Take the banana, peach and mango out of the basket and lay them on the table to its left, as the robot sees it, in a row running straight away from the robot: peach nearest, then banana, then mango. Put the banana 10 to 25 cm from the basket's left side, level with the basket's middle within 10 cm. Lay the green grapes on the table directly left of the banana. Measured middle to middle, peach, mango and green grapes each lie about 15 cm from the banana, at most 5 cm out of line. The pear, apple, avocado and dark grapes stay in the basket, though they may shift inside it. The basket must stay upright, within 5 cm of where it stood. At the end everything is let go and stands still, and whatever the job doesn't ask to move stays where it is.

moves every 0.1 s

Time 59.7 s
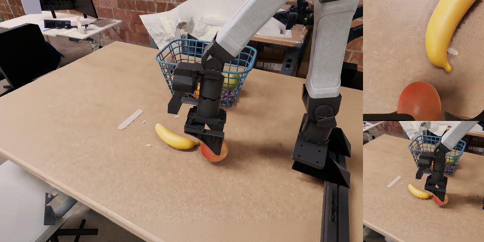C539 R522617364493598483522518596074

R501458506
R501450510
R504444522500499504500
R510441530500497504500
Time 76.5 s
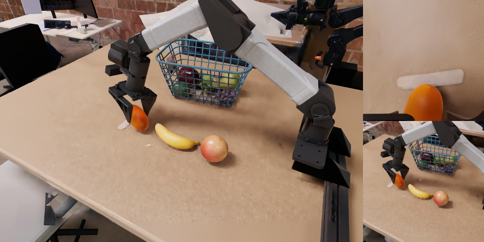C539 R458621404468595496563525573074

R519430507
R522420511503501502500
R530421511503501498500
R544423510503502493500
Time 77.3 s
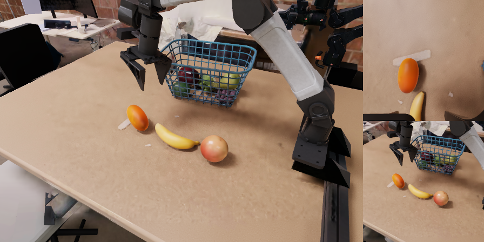C539 R473592410476597501571517568074

R546438516505502496500
R546444518505502497500
R549447519506502497500
R549449522506502497500
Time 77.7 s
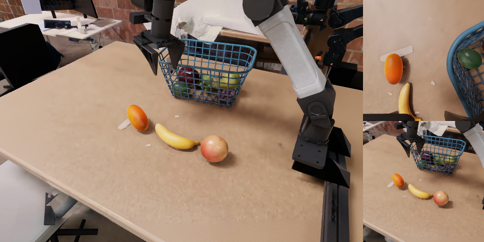C539 R484582417480598505576512564074

R538459514505500498500
R538467514505500497500
R539471516506500496500
R543471519507500496500
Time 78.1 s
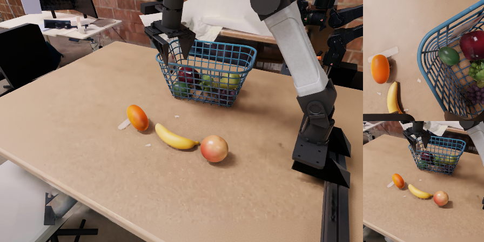C539 R493579424484598510578506562074

R547475525508501496500
R548479527510501496500
R545483528511501497500
R538490530513500498500
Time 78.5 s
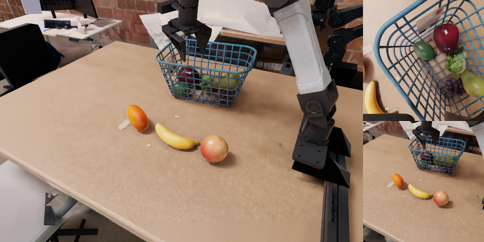C539 R507580431493599514582497558074

R531494533514500500500
R524493531514499502500
R520499530514499502500
R518503528515499503500
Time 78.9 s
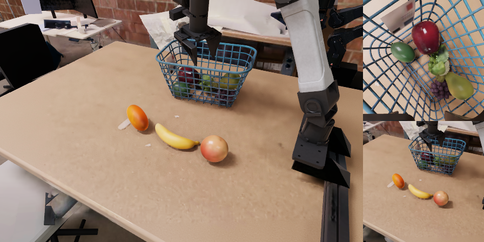C539 R516587438498598521583490555074

R512498523514498503500
R508502521513499503500
R503503521514499504500
R504506519513499504500
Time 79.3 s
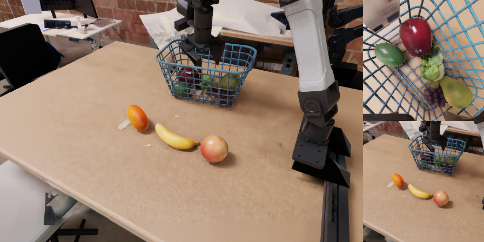C539 R520596441501597526583485553074

R504502518512499504500
R501496519511499504500
R499494516509499504500
R498493514508498504500
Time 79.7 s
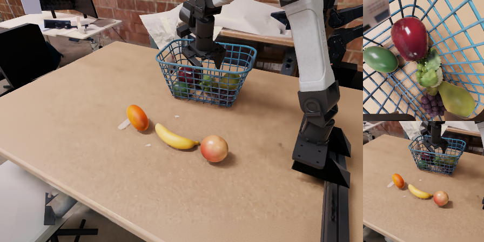C539 R522601443501595531584483551074

R499494512507498503500
R501495511506498502500
R501495511505499502500
R501495510505499501500
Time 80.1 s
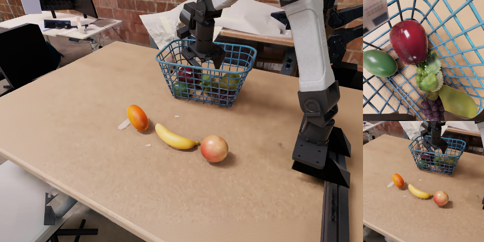C539 R521603445500594534584482551074

R502497509504499501500
R503498508503499500500
R503497506
R503496506
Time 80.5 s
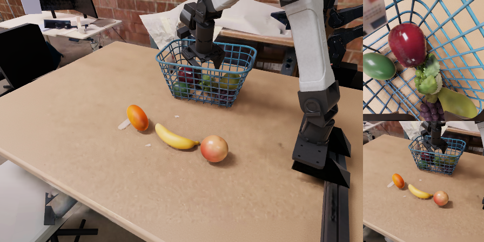C539 R521604446499593536585481550074

R503496505
R503497504
R503497504
R503497504
R502497502
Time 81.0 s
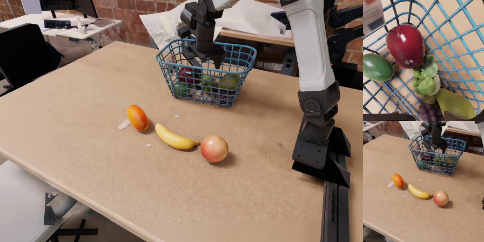C539 R522603447499593536584481550074

R500497501
R499497500
R499497500
R499498500
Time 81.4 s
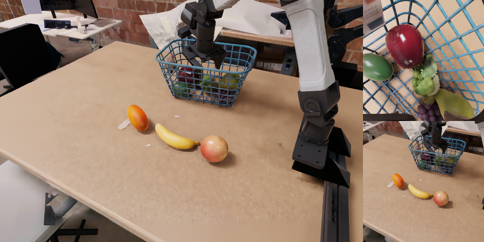C539 R522603447500593537584480551074

R499497500
R499498500
R499498500
R499498500
R499498500
R499498500
R500510506502500502500
R502522513503500503500
R503532518503500504500
R502535521503500504500
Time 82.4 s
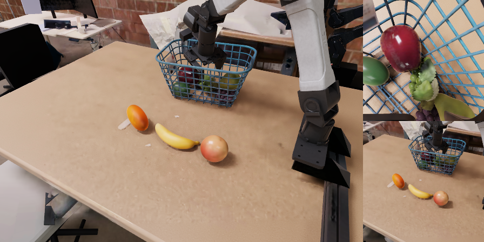C539 R523607450498592540585481549074

R499532518502500504500
R496532513500499503500
R495529510499498502500
R495527509499498502500
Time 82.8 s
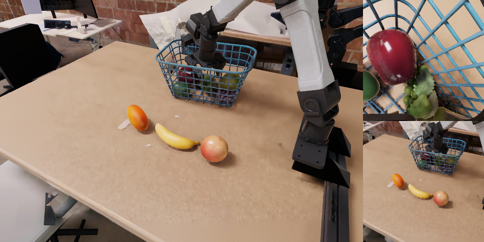C539 R524614454497591542585480548074

R496523506498498502500
R496520505498499502500
R496519504497499502500
R497520503497499502500
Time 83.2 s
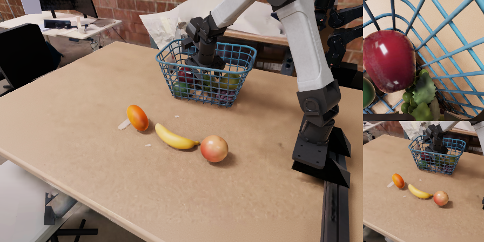C539 R523618456497590543585480548074

R497518503497499501500
R496517504497499502500
R495517504497499502500
R495515504498499502500
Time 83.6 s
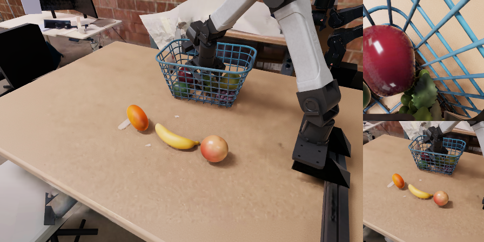C539 R524621456498591542585480548074

R494511505498499502500
R494508505499498503500
R494507504498498503500
R494507504498499503500
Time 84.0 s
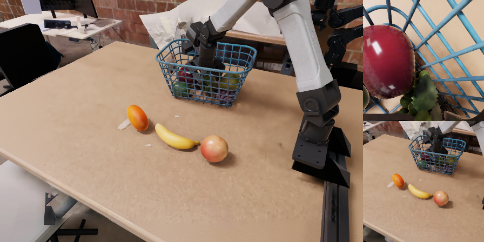C539 R524621457497591542585480549074

R495508503498499502500
R495507502
R496504501
R497501501
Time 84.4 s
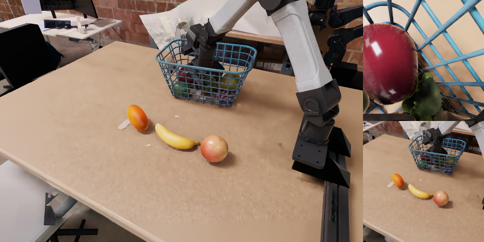C539 R523624457496591541585482550074

R498499501
hold
hold
hold
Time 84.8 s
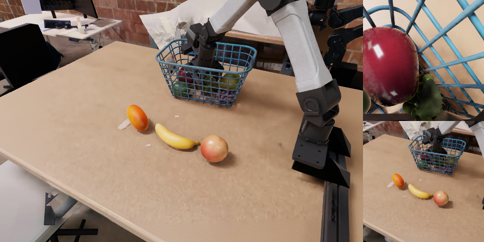C539 R523623458495591541585482550074

R501500500500500500460
R500500500500500500460
R501500500500500500460
R501500500500500500460
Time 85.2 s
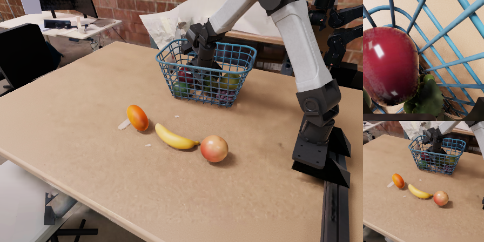C539 R522623457495591541585482550054

R501500500500500500460
R501500500500500500460
R500491498
R500482496
R501468491
R501453487
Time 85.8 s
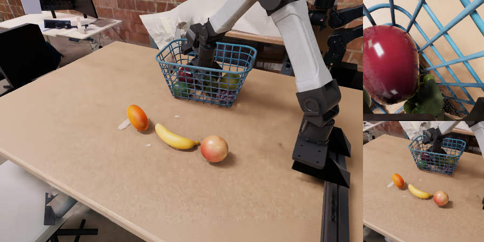C539 R523622457496592540585482550054

R501433480500499500490
R500418476501497501490
R497412470501496502490
R497435474500496501490
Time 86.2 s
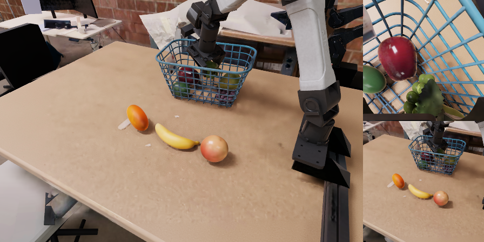C539 R522602453493590542584483552054

R499440469498495500490
R499445461496495498490
R497438452495493498490
R488435446497492500490
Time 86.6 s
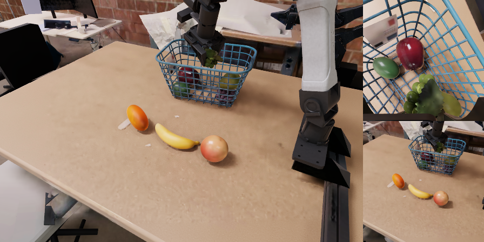C539 R519588445490591541580483557054

R484436444498492502490
R484452445497494501490
R486467447496496500490
R489477451496498500490
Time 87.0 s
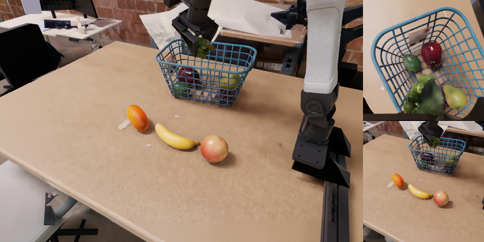C539 R511576434484590540574484565054

R490482452496498500490
R488482453498498501490
R485481453499498502490
R491480465
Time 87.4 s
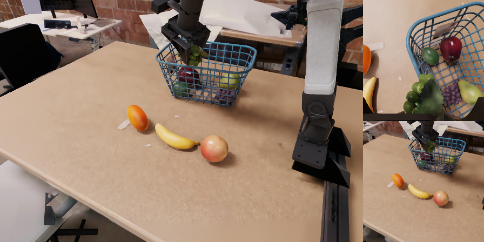C539 R503576418482592534568487572054

R492483466501500503490
R492486466502500502490
R490490461502499502490
R494490467
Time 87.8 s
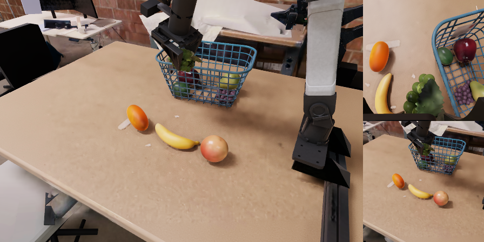C539 R496576408479592532564488576054

R495495467502500501490
R496499468503500500490
R494503465503499500490
R496503472503500500490
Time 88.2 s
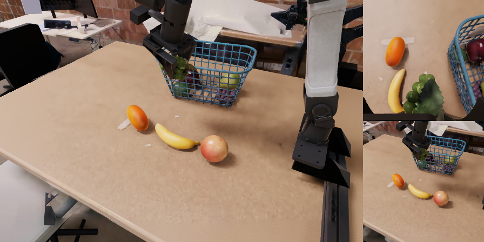C539 R492577397477592531559488580054

R493506472503500500490
R491510473504500500490
R488516470504499499490
R491517476503500498490
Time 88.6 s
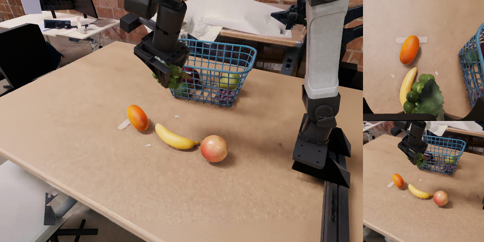C539 R488579387474592531555488583054

R491521475503500498490
R490522475504500498490
R487524472504499499490
R491520477504500499490
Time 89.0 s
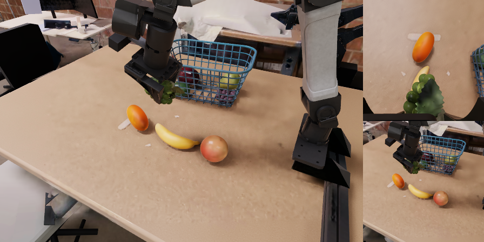C539 R483585378475592530550486585054

R491522477503499499490
R490523478504500500490
R488528474504499499490
R491524480504500499490
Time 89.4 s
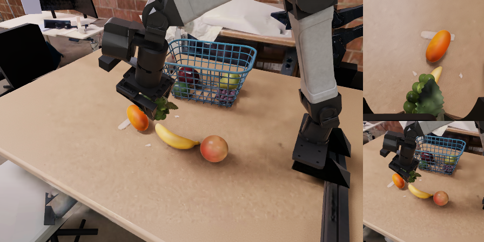C539 R479592370475592530545484588054

R491524478503500500490
R488523479503500502490
R485527476503500502490
R489522481503501501490
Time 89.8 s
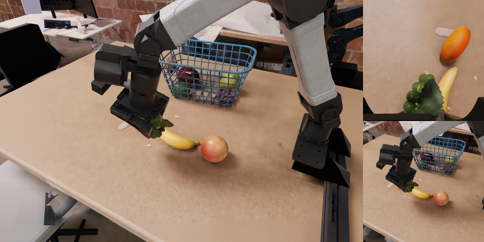C539 R477599364475592530542483589054

R489524480503500502490
R486522481503500504490
R483524480503500505490
R485528481503501504490
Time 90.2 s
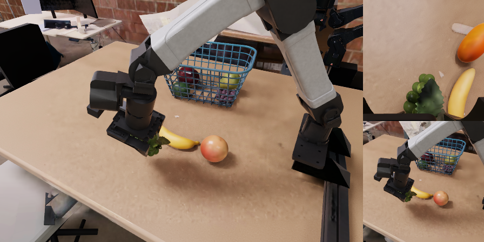C539 R474610356475592529538482591054

R488526484502501503490
R488519490502502504490
R488513494502503505490
R490510496502503505490
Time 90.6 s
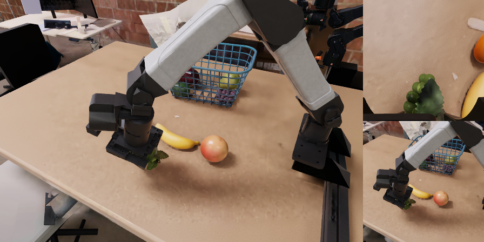C539 R473619353475593529537482591054

R492509496502503504490
R494506496503503504490
R496507497503503503490
R497507498503502503490
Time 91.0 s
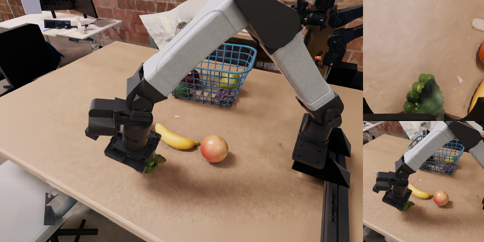C539 R471621352473592529537483591054

R498508499503502502490
R500507499503503501490
R502508500503503501490
R503508500503502501490
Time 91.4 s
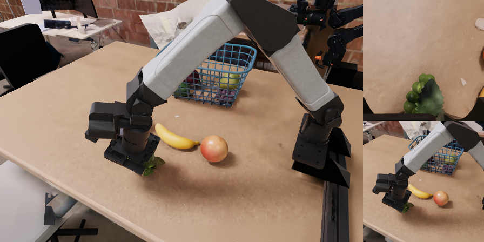C539 R470623352473592529538483591054

R502506500503502501490
R504505500503502500490
R506505500503502499490
R506505500503502499490
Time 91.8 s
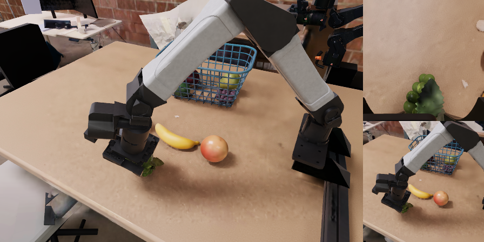C539 R469623352471592528538484591054

R506504500503502499490
R506504500503502499490
R506504500502502499490
R506504501
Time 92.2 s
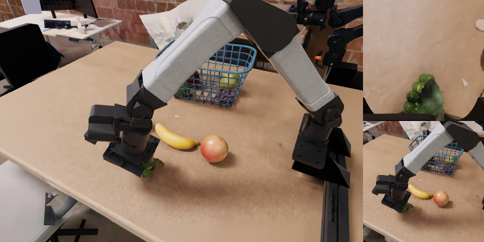C539 R470624352472591530539482590054

R505503502
R503502502
R502501501
R502501501
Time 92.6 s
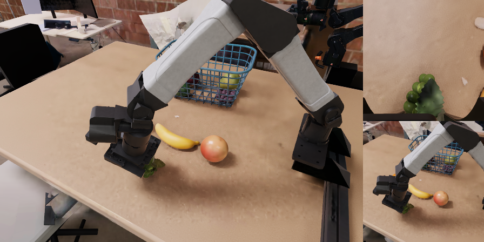C539 R470624352472591531540482590054

R502501501
R502501501
R502501501
R502501501
R502501501
R502501501
R502501501
R502501500
R502501500501500500521
R502501500501500500521
R502501501500500500520
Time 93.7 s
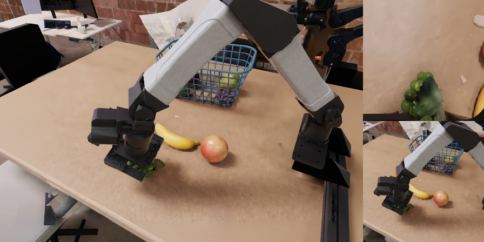C539 R472625352473591532539480590074

R497498499
R493495498
R493495497
R493495498
R497484494
R501474490
R506458485
R511442479
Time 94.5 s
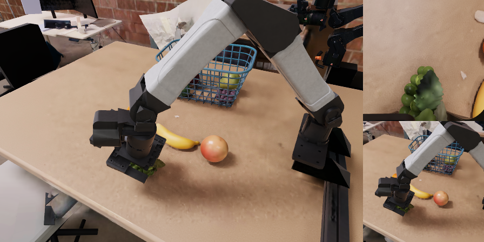C539 R474623350475591532539479590074

R513426478
R513418479499501503500
R512418486500502502500
R514422492
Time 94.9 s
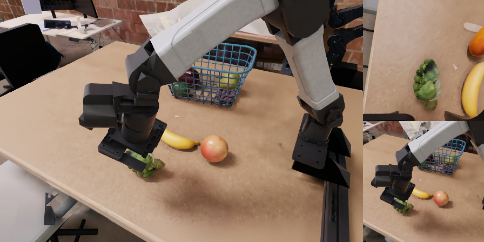C539 R475603343471591530538482591074

R515445498
R516465502502502498500
R516481504501501497500
R513485503
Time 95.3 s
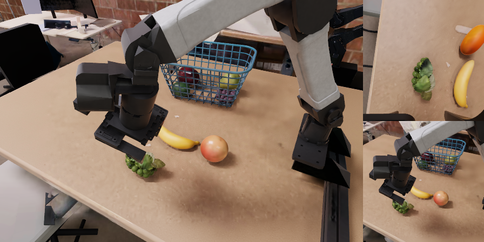C539 R476596343472591531539481590074

R509485502
R507485501
R505485501
R502488500
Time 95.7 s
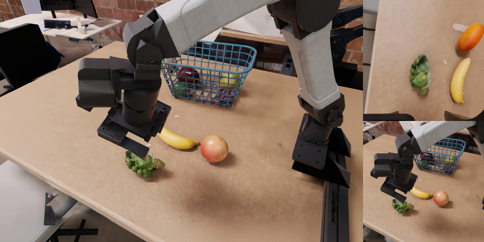C539 R478593343473591531539481590074

R501493499
hold
hold
R499502500
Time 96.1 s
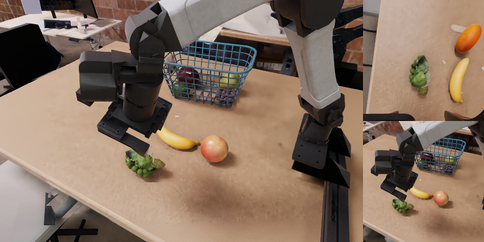C539 R478591343473591531539481590074

R499502500
R499502500
hold
hold
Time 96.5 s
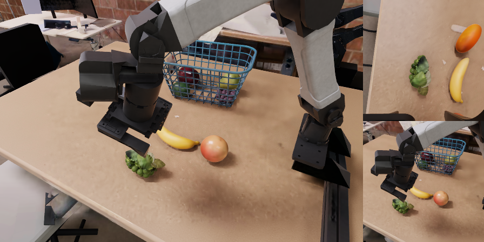C539 R478591343473591531539481590074

hold
hold
hold
hold
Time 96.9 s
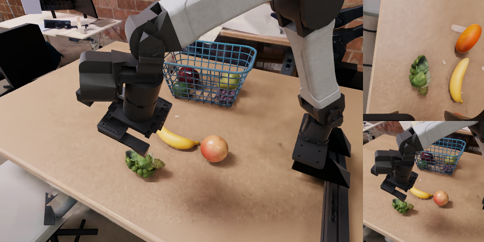C539 R478591343473591531539481590074

hold
hold
hold
hold
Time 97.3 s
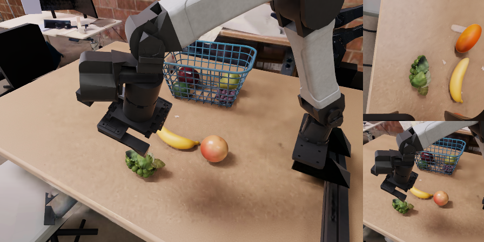C539 R478591343473591531539481590074

done
